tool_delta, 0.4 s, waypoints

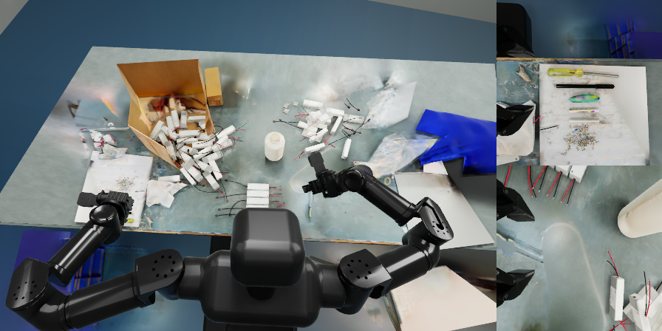R 294 1102 331, -9 97 25, 94 0 34, 69. L -501 1070 212, -21 98 2, 8 0 100, 69. Camera 1213, 1 93 36, 100 -1 0

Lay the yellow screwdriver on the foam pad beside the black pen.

done
